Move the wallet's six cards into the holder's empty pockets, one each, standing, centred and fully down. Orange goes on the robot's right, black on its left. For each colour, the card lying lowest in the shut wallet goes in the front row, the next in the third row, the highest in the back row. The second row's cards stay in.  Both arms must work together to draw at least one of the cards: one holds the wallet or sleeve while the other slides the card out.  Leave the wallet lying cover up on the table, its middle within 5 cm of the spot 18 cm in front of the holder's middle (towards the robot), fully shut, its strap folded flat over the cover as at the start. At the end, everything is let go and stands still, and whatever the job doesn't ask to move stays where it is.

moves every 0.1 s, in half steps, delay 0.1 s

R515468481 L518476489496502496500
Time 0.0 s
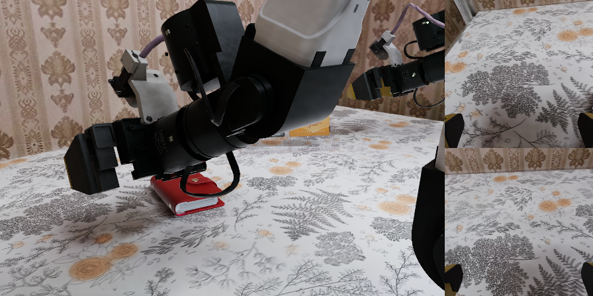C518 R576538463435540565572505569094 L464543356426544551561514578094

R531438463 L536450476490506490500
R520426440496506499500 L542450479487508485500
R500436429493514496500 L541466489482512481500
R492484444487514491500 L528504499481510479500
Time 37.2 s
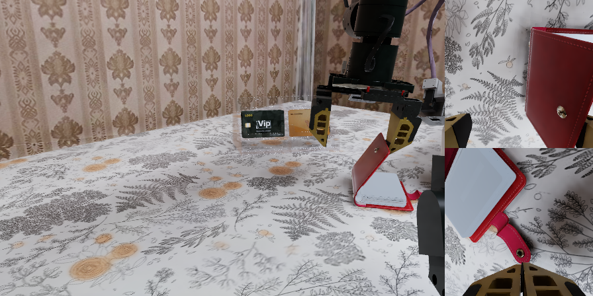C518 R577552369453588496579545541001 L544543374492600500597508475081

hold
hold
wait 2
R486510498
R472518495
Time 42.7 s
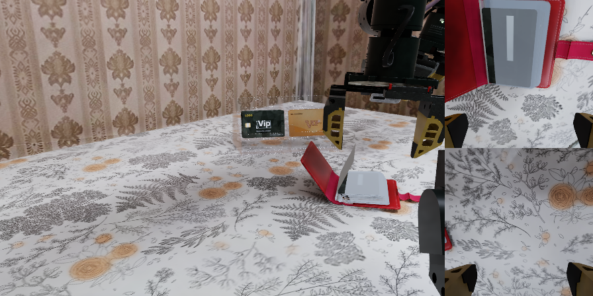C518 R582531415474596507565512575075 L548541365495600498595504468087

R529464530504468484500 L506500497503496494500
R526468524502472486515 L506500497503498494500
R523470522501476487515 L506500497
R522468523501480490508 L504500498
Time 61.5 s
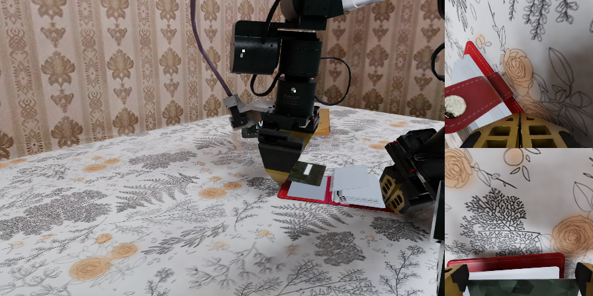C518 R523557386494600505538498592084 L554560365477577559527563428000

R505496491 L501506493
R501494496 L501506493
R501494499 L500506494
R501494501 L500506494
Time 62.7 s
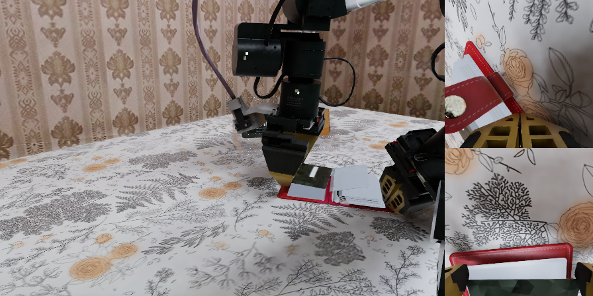C518 R524557384496600504541498591084 L554560365477577559527563428000

R490378523535522530500 L453416448494492497514
R489394536537524531500 L425404449498482496509
R490418548539526531500 L385422445497468494519
R492440555541528530500 L358446436491462495511
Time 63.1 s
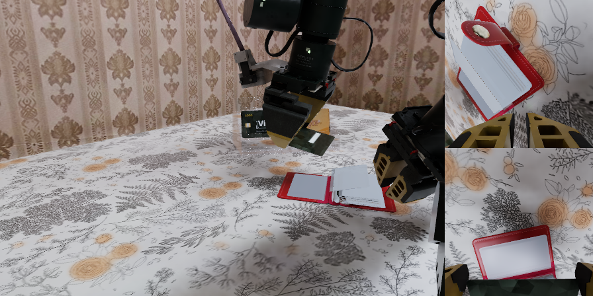C518 R523540385485597518550492586084 L547550357477581554533559426012

R488454560542528531500 L345458429488462495521
R478454559544528535500 L349462428488466495514
R475448559545528539500 L357458433490470493521
R472440559547530544500 L362458437490476493514
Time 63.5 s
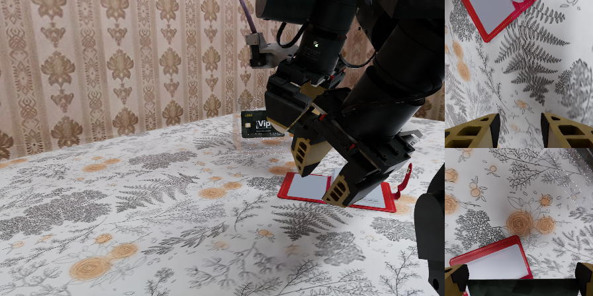C518 R525537391482592534560483578084 L523545347467585542553553434034

R474436560547530546500 L364450447494478495521
R474434560547530546500 L360434463500482497514
R475432562547530546500 L353428470503482500521
R477430560547530546500 L347432467500482500514
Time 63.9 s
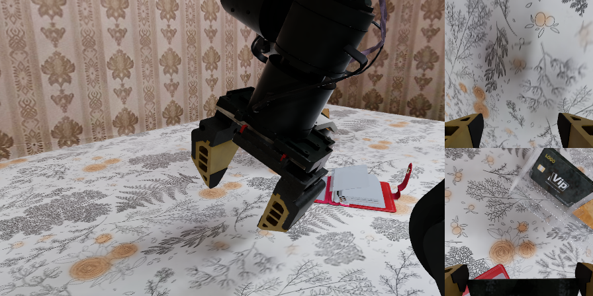C518 R524533400474579556573478565084 L497543331466591523575541447065

R478430559550530546500 L395442487503494506507
R481428559550530546500 L442450504506504511500
R482426557550530546500 L478454521509512514500
R485428557548530545500 L481456518509508514500
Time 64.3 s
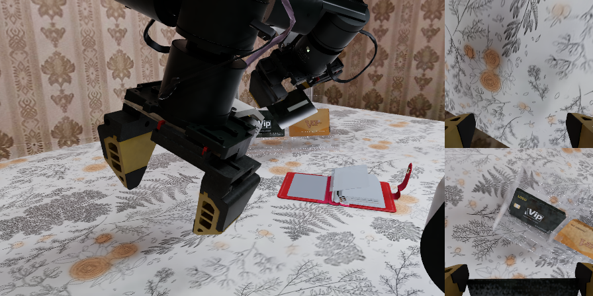C518 R522528407471562573583479551084 L484541326469594516581535453075

R488428557548532545500 L479456516509504514500
R491434560550532543500 L478456515509502514500
R492442558548532539500 L479460514509502514500
R494454562547532535500 L485470510506500511500
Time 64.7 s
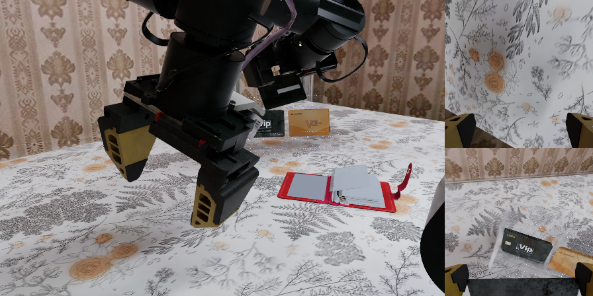C518 R520520413470542586591487538084 L483539327469593519579536451075

R494466571544532530500 L492482506505500507500
R491482574541530524500 L494494503
R490504581533528514500 L496498502
R488518584527524506500
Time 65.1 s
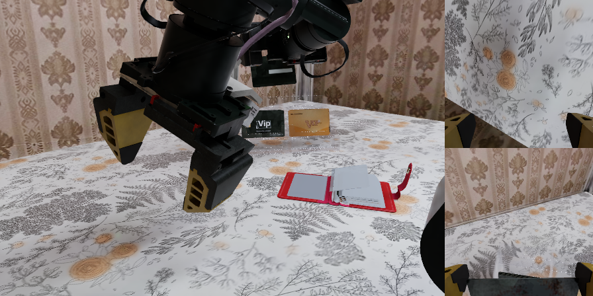C518 R519513421475526593596497527084 L482536328466592521578540452075

R486526585520520499500
R486528585517518497500
R485528584513518495500
R485532584511518494500
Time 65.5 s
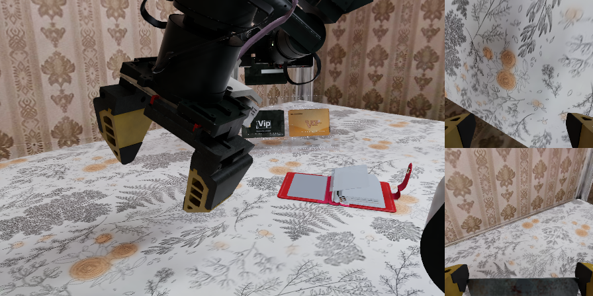C518 R518514434482519596598501518084 L482536328466592521578540452075

R488528557510514493500
R487516532510510495500
R488502510508506500500
R487498505508504500500
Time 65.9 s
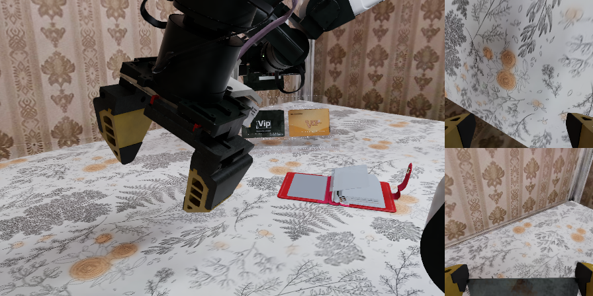C518 R518519445489518598599497512085 L482536328466592521578540452075

R489500503508504500500
R490502502508504500500
R493504502507504498500
R497506500504504498500
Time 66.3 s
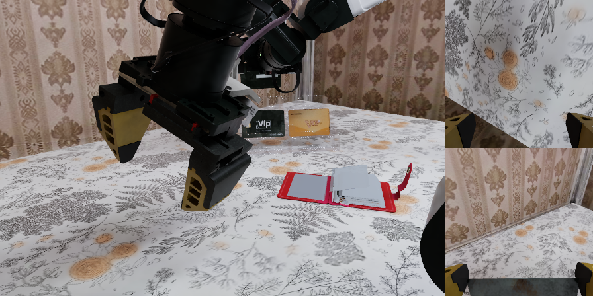C518 R516518445489516598599498512085 L481536328465591521578541452075

R500502500
hold
hold
hold
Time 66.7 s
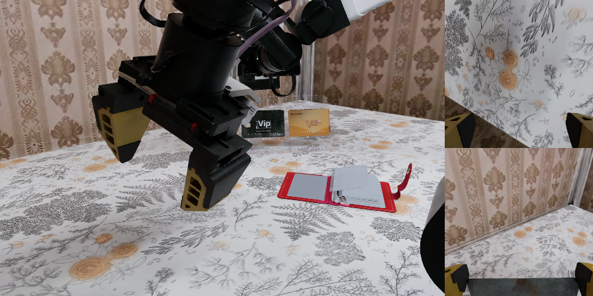C518 R516518445490515598599497510085 L481536328465591521578541452075

hold
hold
R500516500
R499530501
R499530501
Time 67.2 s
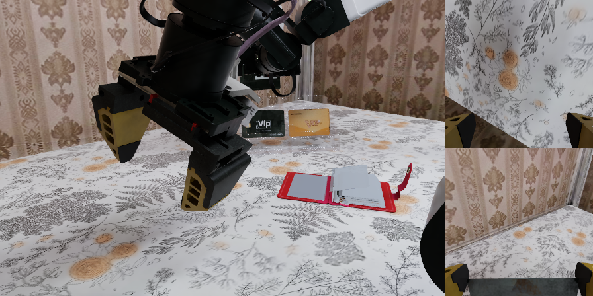C518 R516518445490515598599497510085 L481536328465591521578541452075

R499542501
R500548503
R501548501
R503548503
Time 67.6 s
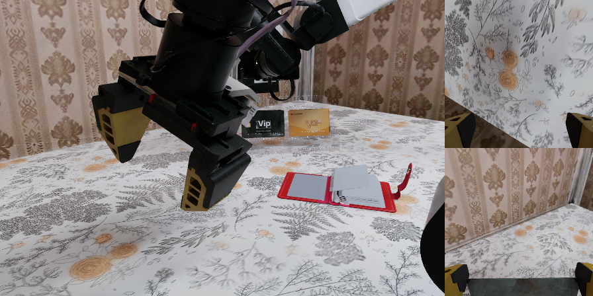C518 R516520445490515598599498510085 L481536328465591521578541452075

R502546504
R502542504
R503538506
R504538504
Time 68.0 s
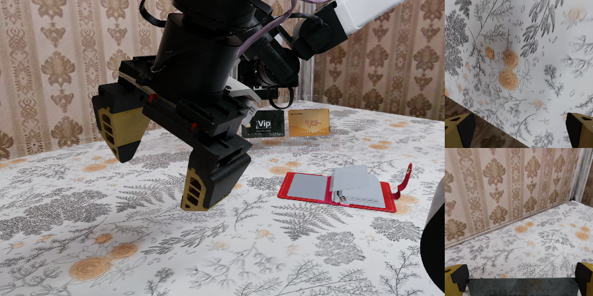C518 R515524445490514598599498510085 L481536328465591521578541452075

R505540507
R505538507
R505536507
R506532505
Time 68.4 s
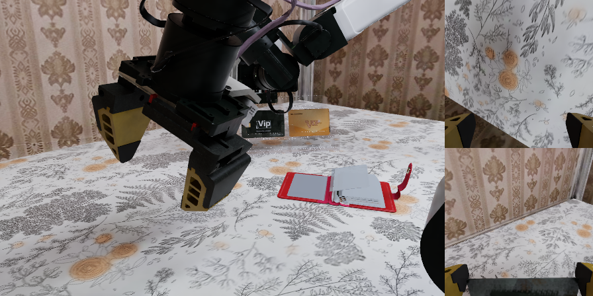C518 R515526445490514598599499510085 L481536328465591521578541452075

R506528505
R506526505
R506526505
R503522503
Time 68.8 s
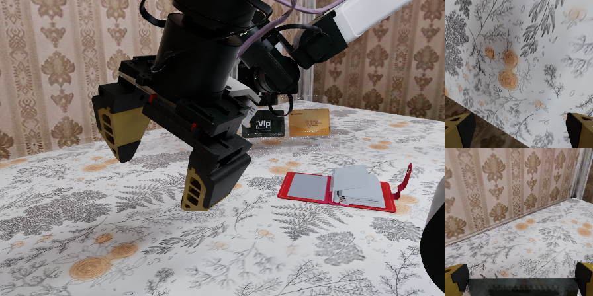C518 R516527445490514598599499510085 L481536328465591521578541452075

R499514501
R499508501
hold
hold
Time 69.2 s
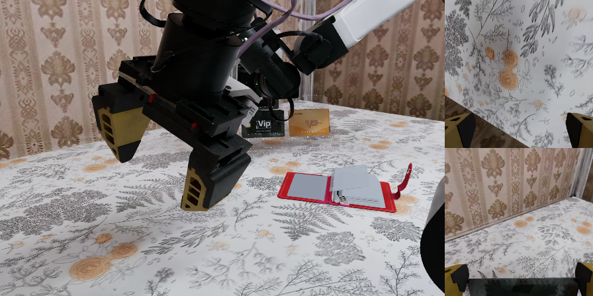C518 R516529445490514598599498510085 L481536328465591521578541452075

hold
hold
R500502500500498497514
R500502500500498497507
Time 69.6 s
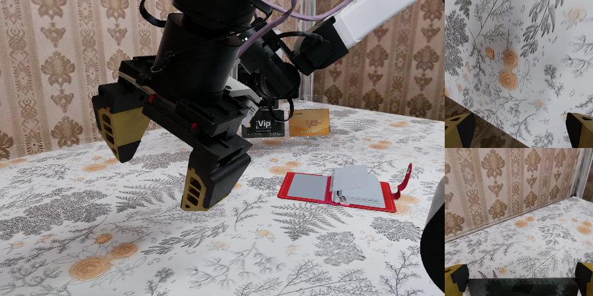C518 R516529445490514598599498510086 L481536328465591521578541452075

hold
R497490500
R497488500500502506500
R499488501
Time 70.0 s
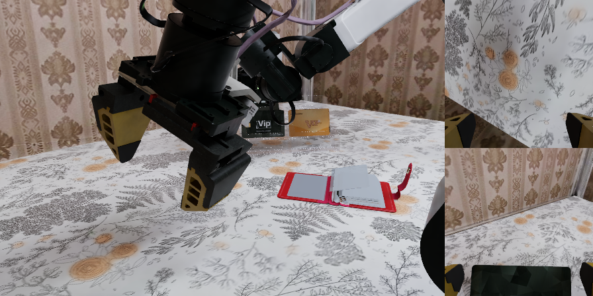C518 R516531445489515598599495512092 L481536328465591521578541452075

R499488501
R499488501
R499490501
R499492501
R501496501
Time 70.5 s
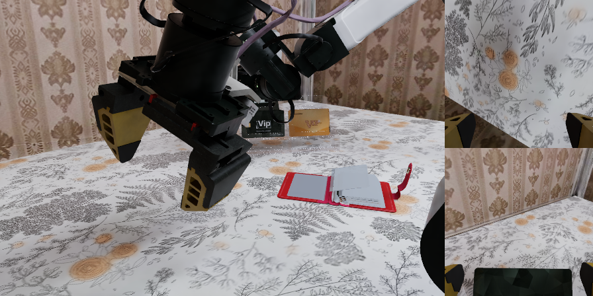C518 R515530445489515598599497512092 L481536328465591521578541452075

hold
hold
hold
R501490493
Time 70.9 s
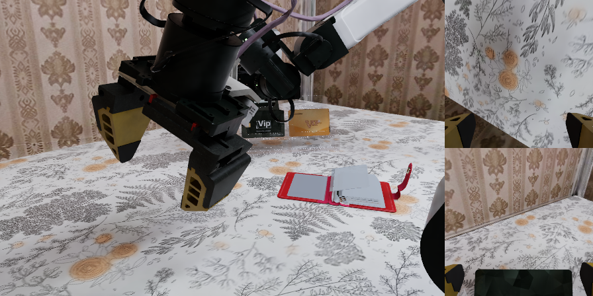C518 R515530445489515598599497511092 L481536328465591521578541452075

R502482486
R503466476
R507454466
R518446460498498496500
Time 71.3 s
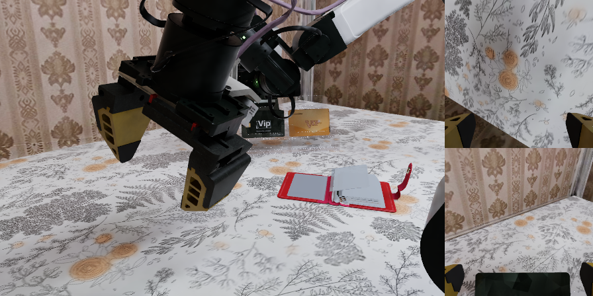C518 R516528445490516598599497510092 L481536328465591521578541452075

R529440454493492493500
R552448461484484488500
R570448472475478485500
R574456482471476487500 L527502515497498494500
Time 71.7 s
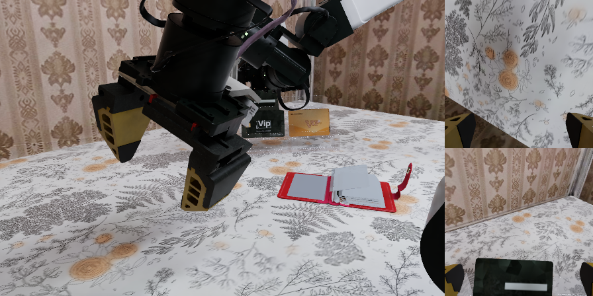C518 R520525440488520597599491514092 L481536328465591521578541452075

R564470483470476488500 L552504529494496492500
R550488484473476485500 L569506537492494488500
R550502484472474480500 L576508533491488483500
R555504488471472478500 L576506527488484483500
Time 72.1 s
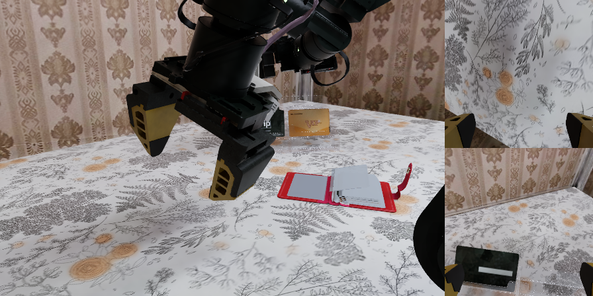C518 R529520437480533592597490524092 L489537335468592522577539449075

R556498489472474480500 L573506527488482483500
R556490489472474483500 L575512526485482481506
R556488487472472483500 L574516523482480481506
R557496485474472481500 L573514521484480482500
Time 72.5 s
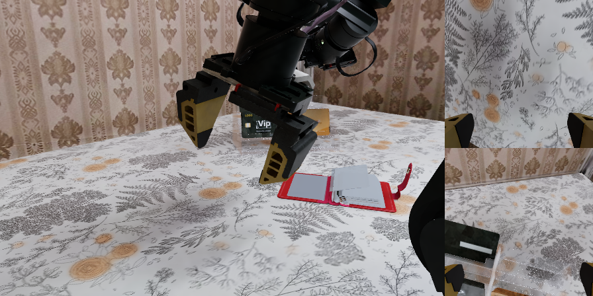C518 R536521437476546586593486533092 L499536342473594520580534451077

R557498485474472478500 L574512523484480482500
R557500485474472478500 L574512523482480484500
R557502482474472478500 L572514523482482484500
R563504482472470480500 L573514521482484484500
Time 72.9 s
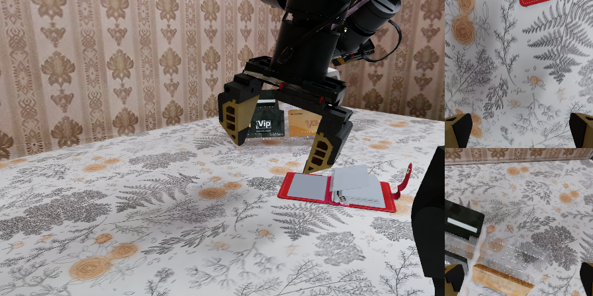C518 R545521436473559576588483545092 L513537350480597515585525454080

R564502481472470480500 L576514521482484484500
R562504481474470481500 L576512521482484484500
R560502479474468481500 L577514523481484482505
R560506477472468480500 L580514523481484479505
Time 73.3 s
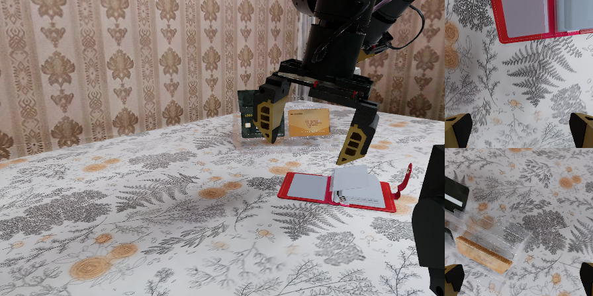C518 R554520436471570565582483555092 L523538357484598511588519457082

R560506477472468480500 L581516521481486479500
R561506475471468481500 L584516521479488478500
R564508472471468481500 L587516521478488480500
R563508471472468483500 L583516520478488480500
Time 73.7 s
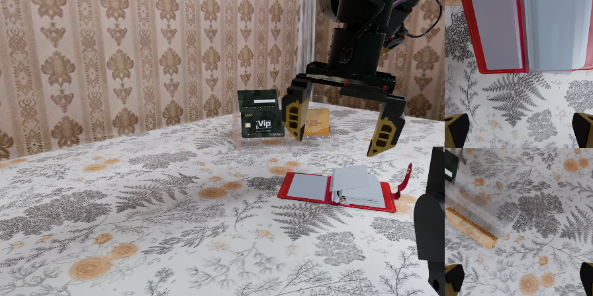C518 R562520436472580553575484564092 L535539365490599508591512461085

R570508469468464481500 L560514503480492484500
R578508469465460479500 L533514485481494488500
R582508467464460477500 L516512474483496492500
R575508463465460479500 L510512474483498495500
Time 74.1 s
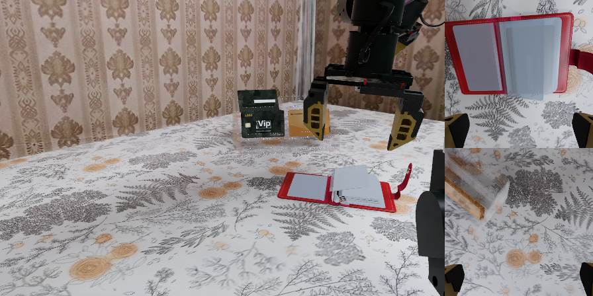C518 R572521436476589538567487573092 L542540370496600506593506464085

R562506459468462484500 L512512476483498495500
R540502463476468491500 L510512477483500495500
R531496466480472495500 L509510481486500495500
R526492469483474498500 L507506487490502496500
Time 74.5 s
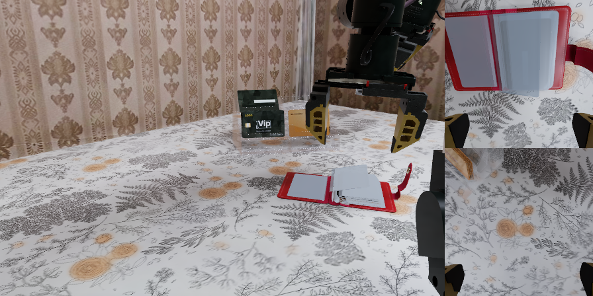C518 R581523434482596524558491581092 L543540368497600502594503465085

R526488475484478499500 L505502491
R523484478486480501500
R520482478486480503500
R516480480487480505500
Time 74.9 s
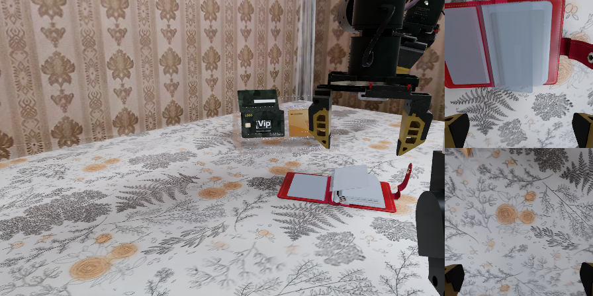C518 R585524433486598516553494584092 L544541366499600498593501464085

R516480480489482506500
R511480480490482507500
R505480480493484507500
R499480480495486509500
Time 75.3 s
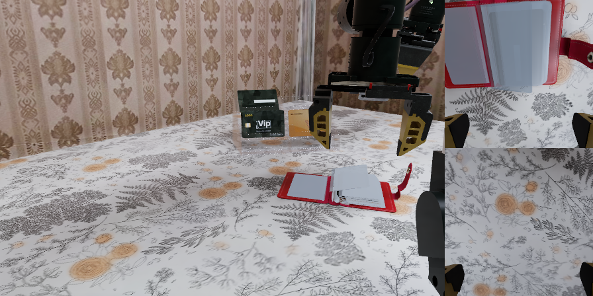C518 R588524432488599512550496586092 L544541366499600498593501464085

R497480483496488510500
R495480485496490510500
R495480485496490510500
R497482486497492509500
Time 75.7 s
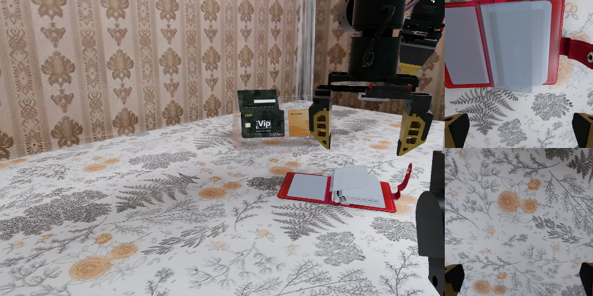C518 R588523432487599510548498588092 L544541366499600498593501464085

R498488490499496507500
R498496496
hold
R500504500
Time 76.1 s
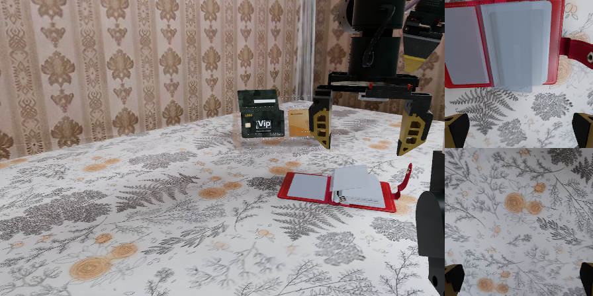C518 R588520430483598509546500589092 L544541366499600498593501464085

R500504500
R500504500
R500504500
R500504500
R500504500
R500504500
R501504501
R501504501
R501504501
R503504500
R503504500
R503504500
R503504500
R503504500
R503504500
R503504500 L499528510501496501500
L499550516
L501566517501494501500
